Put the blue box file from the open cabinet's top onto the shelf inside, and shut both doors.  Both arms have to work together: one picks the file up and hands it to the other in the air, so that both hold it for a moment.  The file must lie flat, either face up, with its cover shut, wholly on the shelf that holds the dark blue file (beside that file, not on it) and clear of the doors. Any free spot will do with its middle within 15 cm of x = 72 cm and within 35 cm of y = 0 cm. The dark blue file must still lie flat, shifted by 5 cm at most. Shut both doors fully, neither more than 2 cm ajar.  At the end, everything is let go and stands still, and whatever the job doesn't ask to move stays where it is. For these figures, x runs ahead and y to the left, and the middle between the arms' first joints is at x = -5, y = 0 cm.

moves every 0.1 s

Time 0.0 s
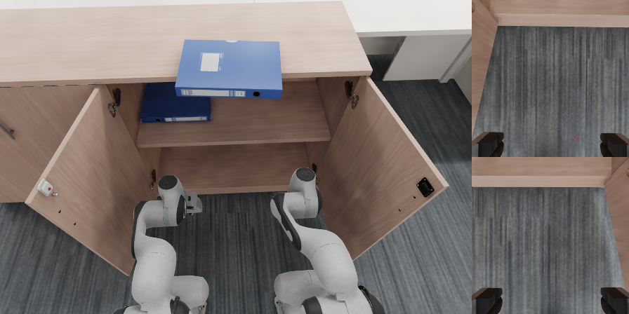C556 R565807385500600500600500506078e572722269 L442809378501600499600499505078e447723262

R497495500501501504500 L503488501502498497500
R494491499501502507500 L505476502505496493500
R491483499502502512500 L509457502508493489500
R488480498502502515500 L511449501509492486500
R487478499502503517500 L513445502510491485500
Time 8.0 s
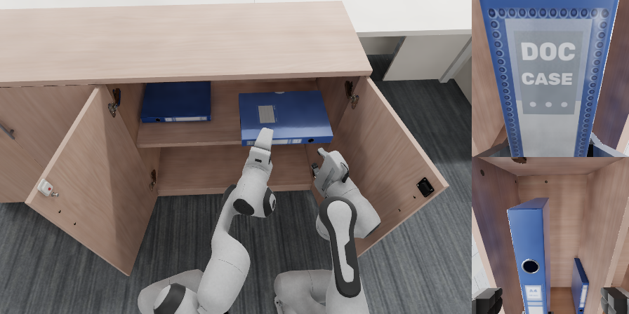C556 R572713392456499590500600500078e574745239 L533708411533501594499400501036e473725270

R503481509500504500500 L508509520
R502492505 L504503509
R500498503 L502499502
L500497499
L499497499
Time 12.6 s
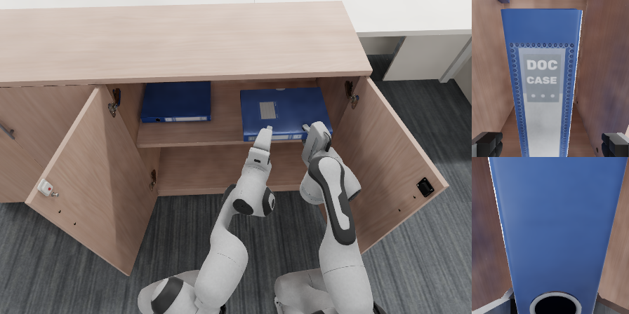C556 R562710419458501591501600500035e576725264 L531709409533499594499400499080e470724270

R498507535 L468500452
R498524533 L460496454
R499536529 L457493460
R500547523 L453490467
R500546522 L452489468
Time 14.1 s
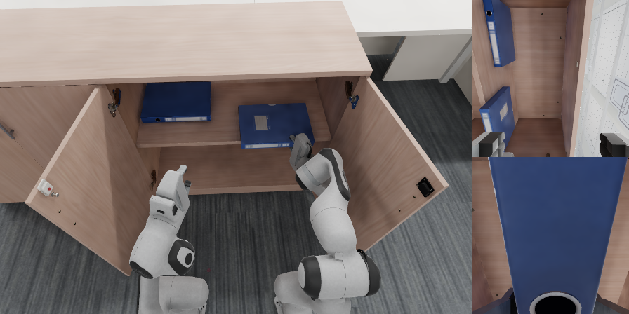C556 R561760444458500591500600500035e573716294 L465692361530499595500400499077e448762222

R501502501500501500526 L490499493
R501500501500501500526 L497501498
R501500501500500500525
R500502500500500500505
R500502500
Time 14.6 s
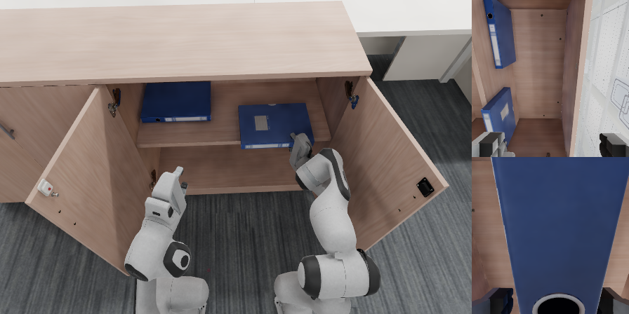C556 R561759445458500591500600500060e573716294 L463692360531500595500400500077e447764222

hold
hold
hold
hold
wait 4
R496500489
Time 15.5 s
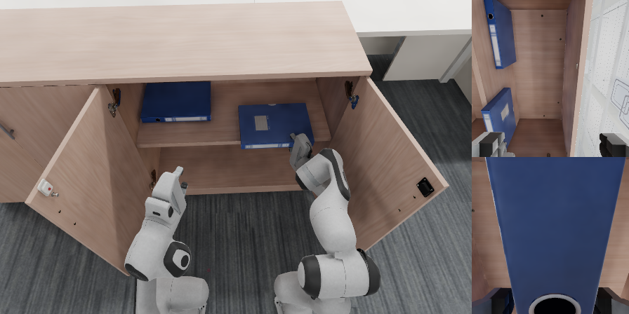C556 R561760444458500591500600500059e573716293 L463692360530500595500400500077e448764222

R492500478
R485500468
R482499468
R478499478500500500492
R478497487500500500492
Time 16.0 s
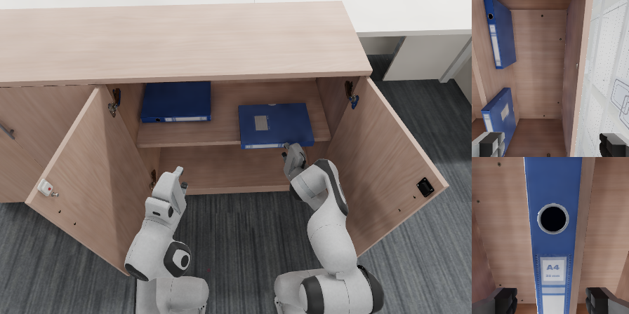C556 R553760432458500591500600500049e572718282 L463692360530500595500400500077e448764222

R480496495500500500460
R483496498499500500463
R489496503500501500470
R491497506500501500492
R495499513500500500507
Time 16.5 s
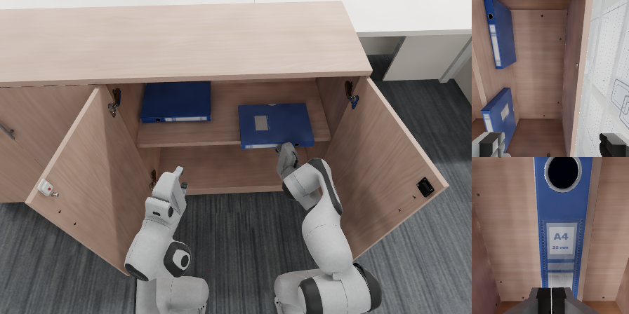C556 R546758433458499591499600500001e571717284 L463692360530500595500400500077e448764222

R498500517499500500506
R500499521500500500505
R499499522500500500505
R498499524500500499505
R498500527499500499505
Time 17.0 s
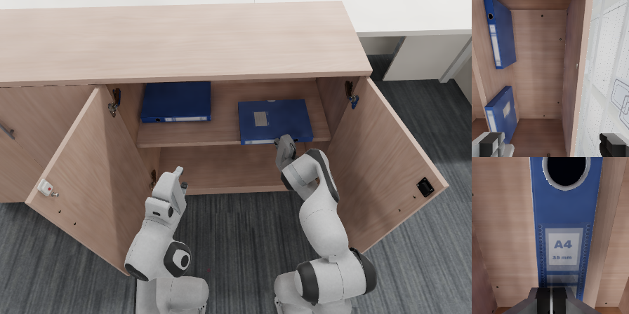C556 R545758444458500591500600500001e570716294 L463692360530500595500400500077e448764222

R498500526499500500505
R499500524499500500505
R499499517500500500505
R499499513500500500505
R499499506500500500505
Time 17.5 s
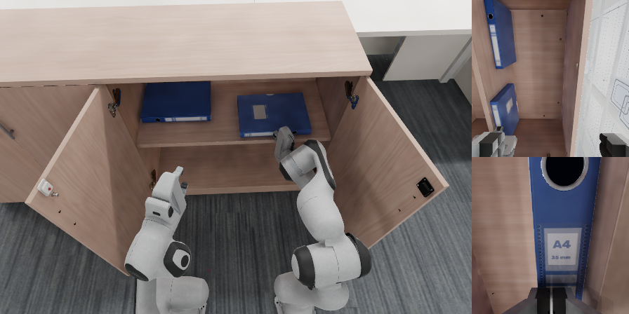C556 R545758453458500591500600500001e569715303 L463692360530500595500400500077e448764222

R500499502500500500505
R500499500500500500505
R500499499500500500505
R505491491500499500505 L490497492500499500460
R510482483500498500505 L479494485500499500460
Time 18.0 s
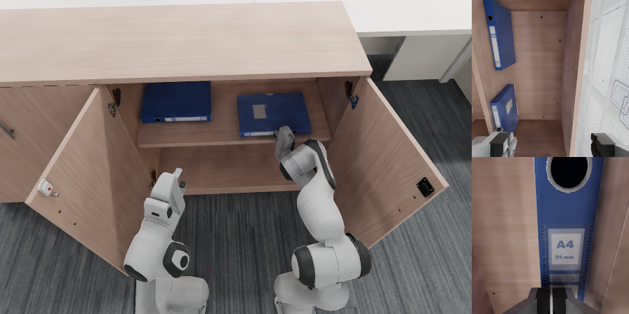C556 R546756452458499591500600500001e570716301 L461691359529499596500400499052e448765221

R519469470499496500505 L464491473500498500460
R523464463499495500505 L458489468500498501466
R524462461499494500505 L455489466499498501488
R523464461499495500505 L456489467499498500500
R522465463499495499505 L455488467499498500507
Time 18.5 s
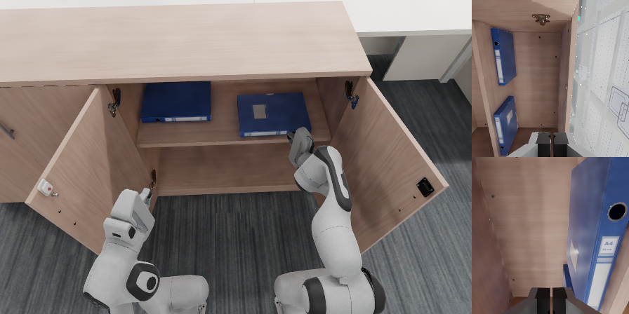C556 R557738434451500587500600500001e574719279 L439686343525499597499400499003e450773218

R523464462499495500505 L455489467500498500505
R523465461499496500505 L456489466499498501505
R524467461499496500505 L456489467499497501500e506498501
R524468459499498500505 L455489468e506494502
R525470458499499500505 L453488469500498500500
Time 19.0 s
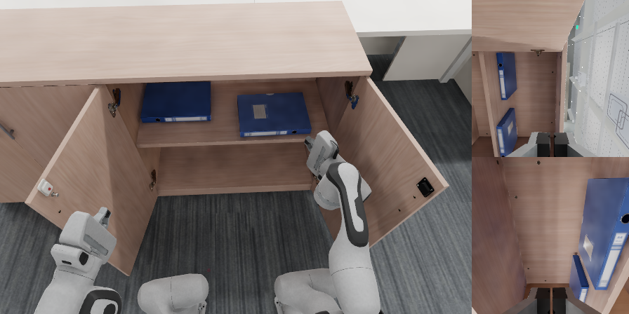C556 R569719414446500584500600500001e578728259 L415680326520499598499400499003e451774218

R525473456499501500505 L452489473
R525475455499502500505 L451490475
R526478454499504500505 L448491481499503501500
R525479452499504500505 L446491484499504501500e475479507
R525480452499505500505 L445493492499506501500e470477510
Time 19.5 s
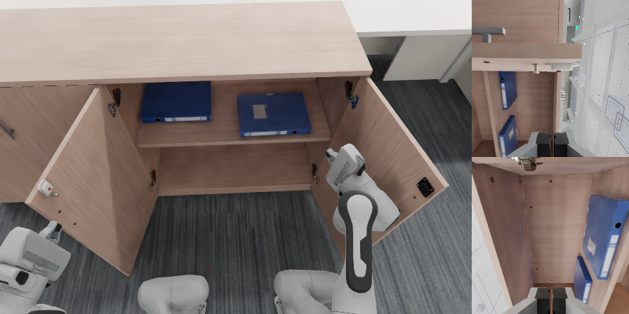C556 R581706390451500587500600500001e570742241 L389676316522500598499400500003e440768220

R525480453500505500505 L444495496500507501500
R525480453500505500505 L445497503500509500500
R525479453499504500505 L444498506500510500500
R526478452499505500505 L456499521500513501500
R526478453499505500505 L469498532500515501500
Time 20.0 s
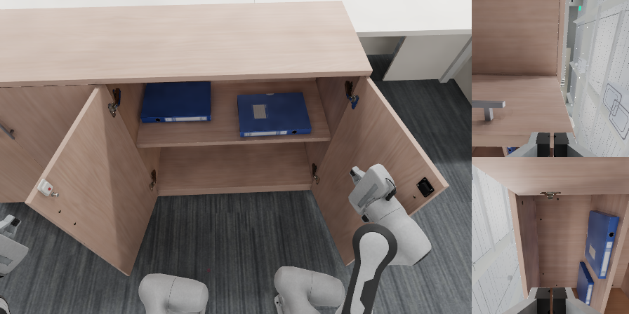C556 R593695366459500591500600500001e559755233 L364676322539500592499400500003e419759229

R526479454499505500505 L494498540500514501500
R526479453499504500505 L510497537501511501500
R527478453500504500505 L518499525500507500500
R527478453500505500505 L512501519500505500500
R530479456499504501505 L504500509501503500500
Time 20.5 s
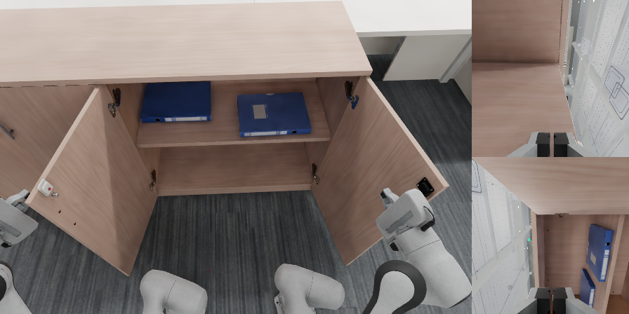C556 R606684342467500595500600501001e554759231 L368675338553500585500400501003e409756236

R533479458499503501505 L500499503
R542481465499501500505 L499499499
R547482471499500500505 L500500498
R553487485499496500505
R556490494500494500505
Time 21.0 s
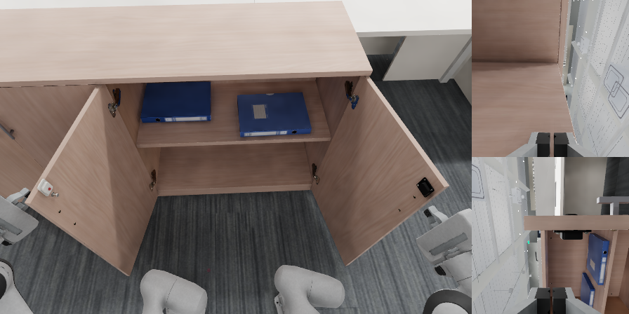C556 R627676327467500594500600500001e564754233 L367675338553500585499400500003e408756236

R559496507500491500505
R558498512500491500505
R544499525500488500505
R531499535500485500505
R504498540499486500505
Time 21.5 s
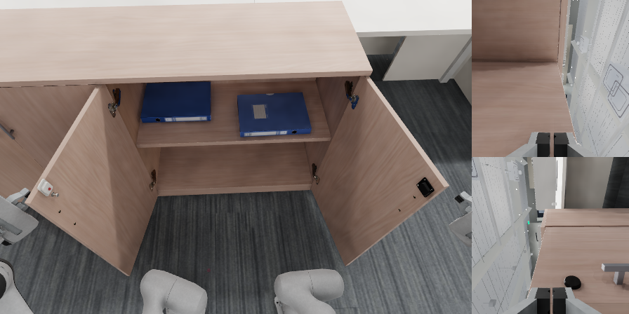C556 R648675339447500585500600500001e591745242 L367675338553499585499400500003e408756236

R488498537500489500505
R481499525500494500505
R487501519500496501505
R497501509500498501505e507502502
R501500503500499501505e507503500
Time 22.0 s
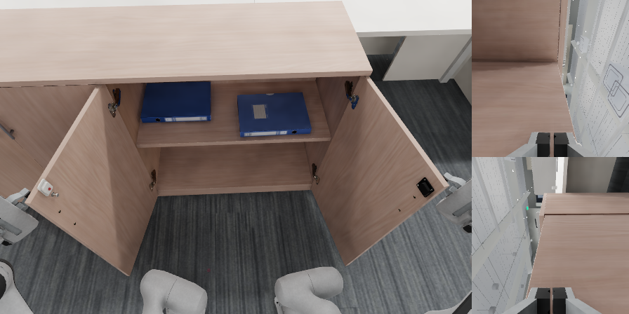C556 R642675350439500579500600500001e597743247 L367675338553499585499400500003e408756236

R504500499500501501505
R502501499500500500505
R502501501499500500505
R502501501500500500505
R502500501500501501505
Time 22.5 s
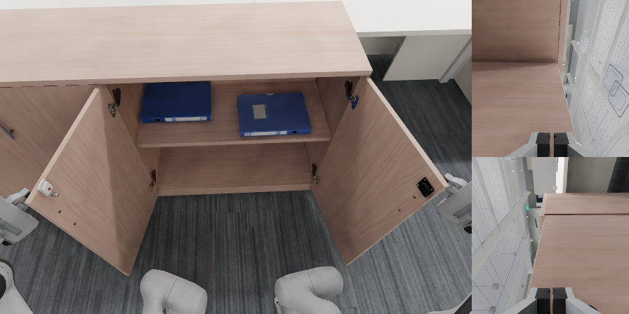C556 R642675349439500579500600500001e598744246 L367675338553499585499400500003e408756236

R502501501500501501505
R502501501500500501505
R502501500500500500505
R502501500500500500505
R502501500500500500505
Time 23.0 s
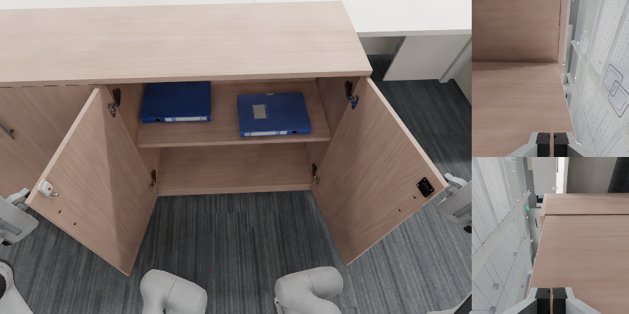C556 R642675349439500579500600500001e597744246 L367675338553499585499400500003e408756236

R502501500499500501505
R497501498499501501505 L506500499
R492501497499501501505 L511500498
R485502495500501501505 L518500497
R483502494500501501505 L520500496
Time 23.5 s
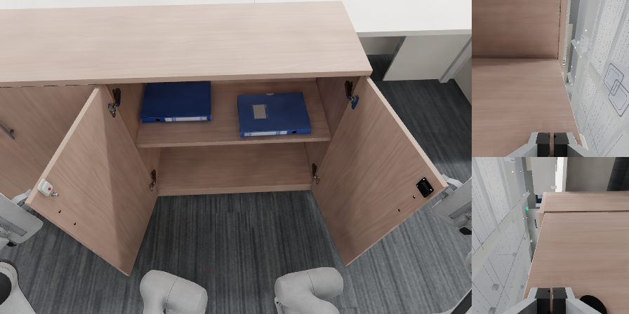C556 R637675348439500579500600500001e594745244 L372675337554500584500400500003e411757234

R479502493500501501505 L524500496
R475501493500502501505 L528500496
R470500493500502501505 L533500496500498500500
R466501493500502501505 L537500497
R462501494500502501505 L542500498
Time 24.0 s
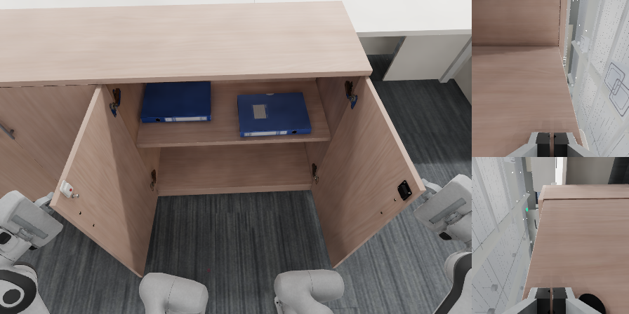C556 R622675345440500580500600499001e584748238 L388675335552500585500400500003e419759228

R460501495500502501505 L543500499500498500500
R458501497500502501505 L543500502
R459501498500502501505 L544500504500498499500
R459501501501502501505 L544499506
R459501502500502501505 L543499507501498500500
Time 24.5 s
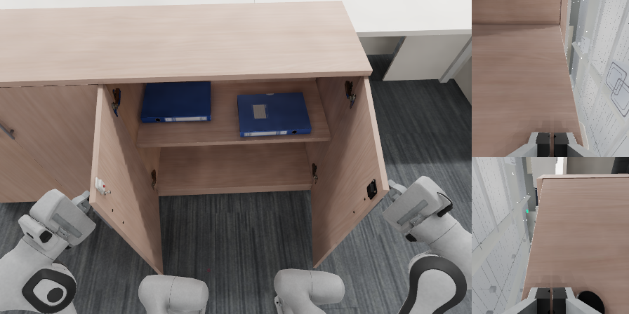C556 R600675345442500582500600499001e572753233 L410675337551500586500400500003e429762224

R459501504500502501505 L542499509501498500500
R460500506500502501505 L542500510500497499500
R460500508501502501505 L542500512
R460500509501502501505 L541500514
R460500511500502501505 L541499516501499500500
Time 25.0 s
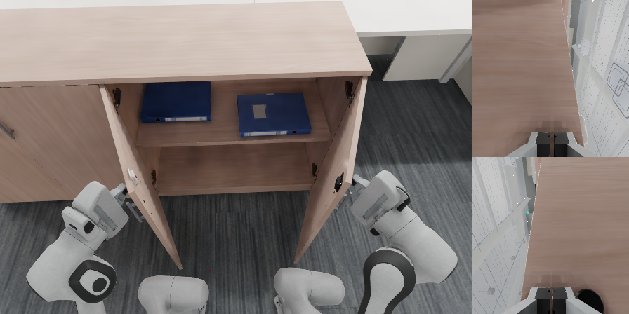C556 R578675349444500583500600500001e563757231 L431675343548500588500400500003e437762223

R461500512500502501505 L539499518501498500500e516494502
R462499514500502501505 L539499520e516491504
R463499515501503501505 L538499521500497500500
R463500518501502501505 L536499524
R464499521500502501505e495493505 L535498525
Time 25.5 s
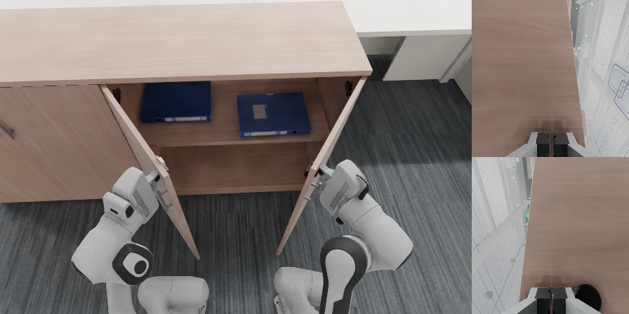C556 R558675358447500585500600500001e557756232 L451675353545501589501400500003e443757225

R466499524500501501505 L533498528
R468497525500501500505 L532498529500499499500
R469497526501500501505 L531498531
R470497527501499501505 L530497531501500500500
R471498529501499501505 L528497533
